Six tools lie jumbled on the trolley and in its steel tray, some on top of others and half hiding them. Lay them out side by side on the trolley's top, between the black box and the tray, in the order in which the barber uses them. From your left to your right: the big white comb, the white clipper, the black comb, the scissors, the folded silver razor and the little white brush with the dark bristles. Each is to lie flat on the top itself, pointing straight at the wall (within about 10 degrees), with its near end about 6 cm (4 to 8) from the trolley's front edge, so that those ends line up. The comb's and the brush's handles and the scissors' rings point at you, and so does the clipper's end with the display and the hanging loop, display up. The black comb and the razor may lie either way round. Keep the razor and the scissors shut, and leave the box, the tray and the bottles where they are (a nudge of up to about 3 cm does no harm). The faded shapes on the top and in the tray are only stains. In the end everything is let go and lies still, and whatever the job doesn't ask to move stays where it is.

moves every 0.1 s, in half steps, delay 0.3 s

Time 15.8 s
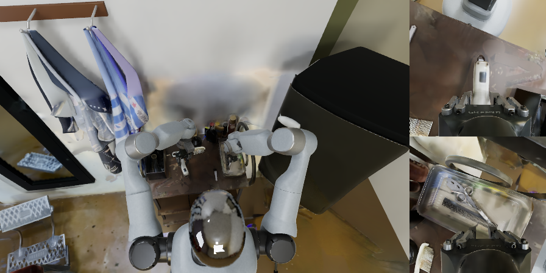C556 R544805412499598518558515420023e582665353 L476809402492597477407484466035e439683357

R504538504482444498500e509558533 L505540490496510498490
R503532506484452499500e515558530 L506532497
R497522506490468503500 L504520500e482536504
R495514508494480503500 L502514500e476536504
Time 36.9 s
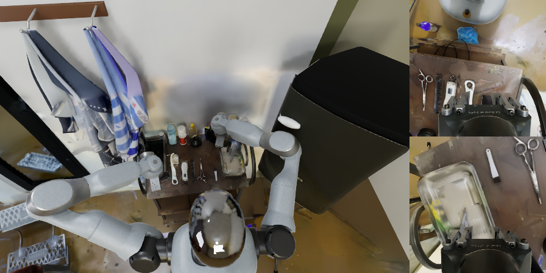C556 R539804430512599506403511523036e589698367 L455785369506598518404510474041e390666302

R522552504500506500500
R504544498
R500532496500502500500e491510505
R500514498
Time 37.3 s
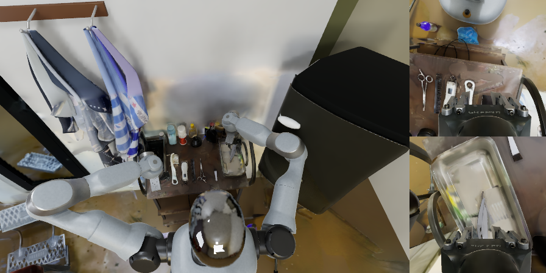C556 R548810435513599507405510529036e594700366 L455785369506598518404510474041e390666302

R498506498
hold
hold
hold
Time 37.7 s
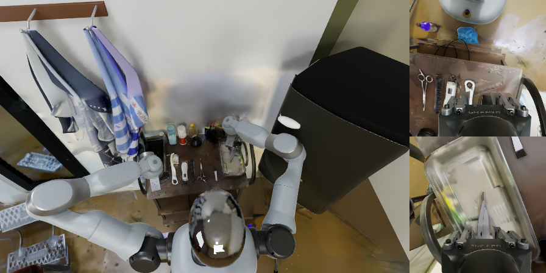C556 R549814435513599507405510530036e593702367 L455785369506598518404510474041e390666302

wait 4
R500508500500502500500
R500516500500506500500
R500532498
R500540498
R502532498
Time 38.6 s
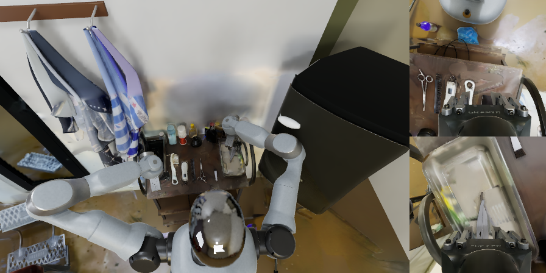C556 R548815435513599507406510532036e592703367 L455785369506598518404510474041e390666302

R502518498
R500506500
R500504500
R500504498498500500464
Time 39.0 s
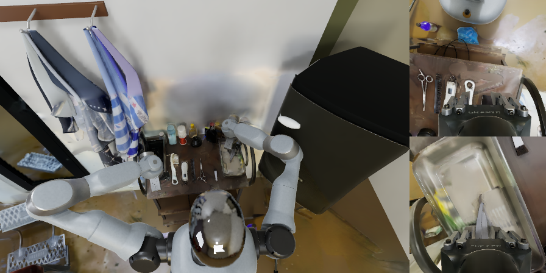C556 R548820435513599507406510532036e591705368 L455785369506598518404510474041e390666302

R502504498498500500464
R502504498500500500475
R500504498500500500478
R500504498500500500478
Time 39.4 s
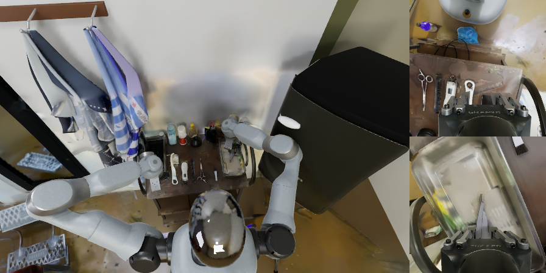C556 R548821435513599506406510532023e591706368 L455785369506598518404510474041e390666302

R500504498500500500478
R500496498
R500488498
R500470498
R502450502
R499436506
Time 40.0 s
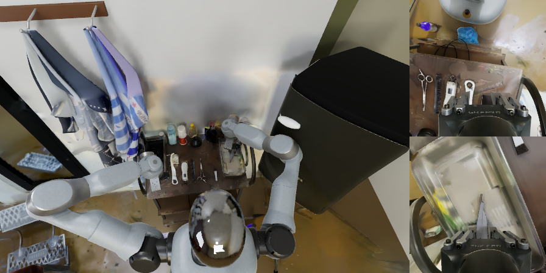C556 R548820434513599506406510532023e592705368 L455785369506598518404510474041e390666302

R498434504
R498448504
R498464504
R500482502
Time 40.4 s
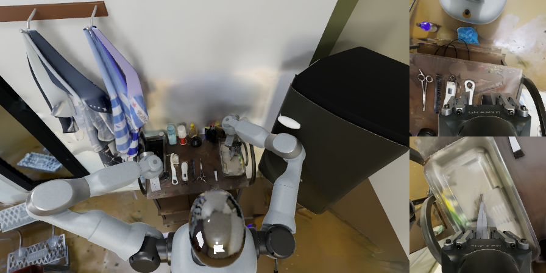C556 R548810434513599506406511532023e593701367 L455785369506598518404510474041e390666302

R500490502
R500494502
R500494502
R500494502
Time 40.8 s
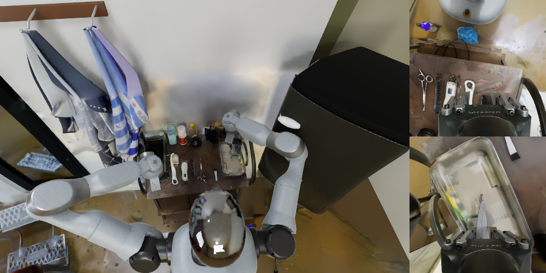C556 R548807435513599506406510532023e594698366 L455785369506598518404510474041e390666302

hold
hold
hold
hold
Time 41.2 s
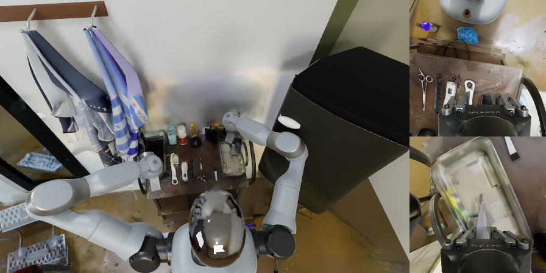C556 R548806435513599507406510532023e594698366 L455785369506598518404510474042e390666302

R489498491500498502490
R480496482500496504490
R455492462499490508490
R440488448501484510490
R420492430501476512490
R411498422501472510490
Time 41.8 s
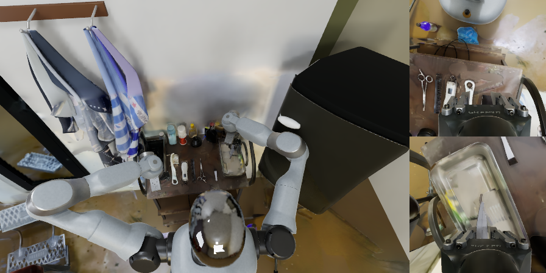C556 R544805431510599507405508530023e595696365 L455785369506598518404510474042e390666302

R405516417501468506490e476478502
R405526419504466502490e459484508
R420542426502468498490
R430552435502472498490
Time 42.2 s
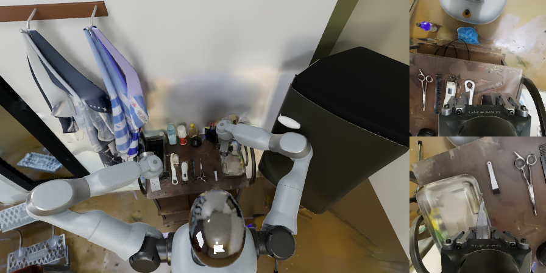C556 R527804417501600509401500512023e595694364 L455785369506598518404510474042e390666302

R450558453500482498490
R467558465498488498490
R487550485
R497542494
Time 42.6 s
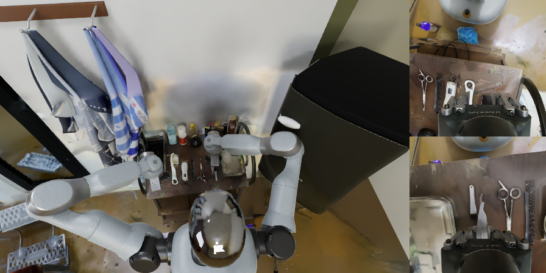C556 R512813405500599512400501493023e587694367 L455785369506598518404510474042e390666302

R502526500e510536505
R500516498e514534503
R496508496
R498504498
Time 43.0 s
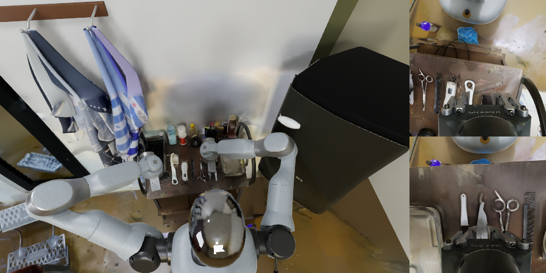C556 R511820403501599512400502490023e584699369 L455785369506598518404510474042e390666302

hold
hold
hold
hold
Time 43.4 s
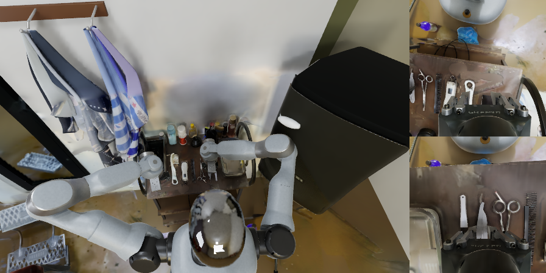C556 R511821403500599511400501491023e585702369 L455785369506598518404510474042e390666302

hold
R500502500500500500514
R500502500500500500511
R500502500500500500509
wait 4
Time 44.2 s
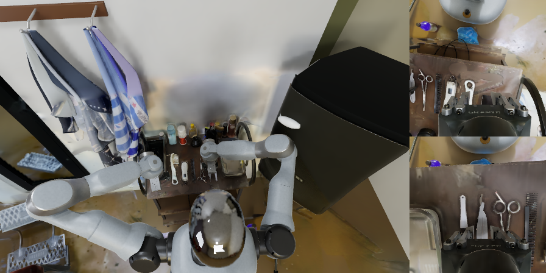C556 R511821403500599511400501491032e586702369 L455785369506598518404510474042e390666302

R502488500
R502478500
R505448494
R507426489502500498500
R518404478508498497500
R529396465511498495500
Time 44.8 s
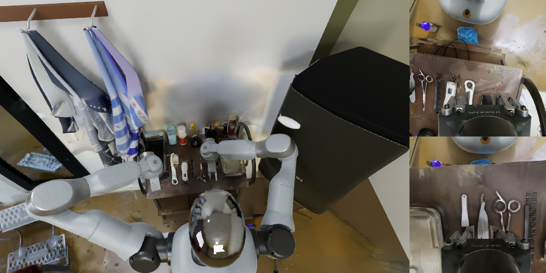C556 R512817402501599511400502491032e587699368 L455785369506598518404510474042e390666302

R536400455509498493500
R536410453511498493500
R527438464509498495500
R516458473
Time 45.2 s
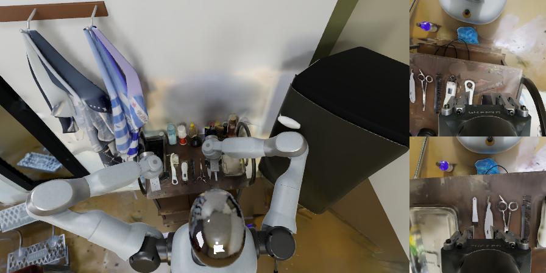C556 R517798396505599516401506492032e593688363 L455785369506598518404510474042e390666302

R509480487e499472486
R502490496e495480491
hold
hold
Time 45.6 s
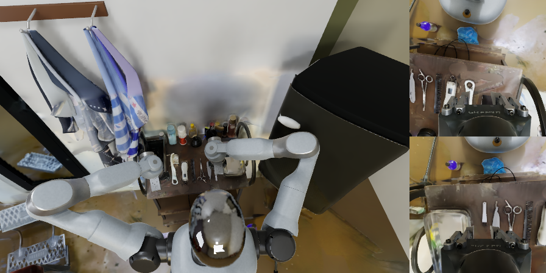C556 R521789391507598520401508492032e597681358 L455785369506598518404510474042e390666302

hold
hold
hold
hold
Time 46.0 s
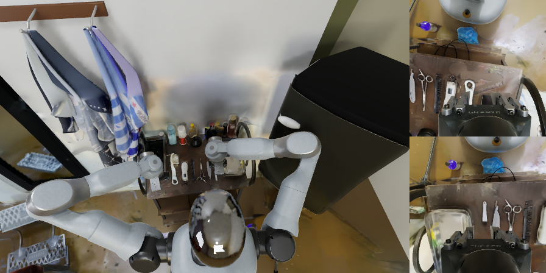C556 R522789391507598520401509491032e597679357 L455785369506598518404510474042e390666302

hold
hold
hold
hold
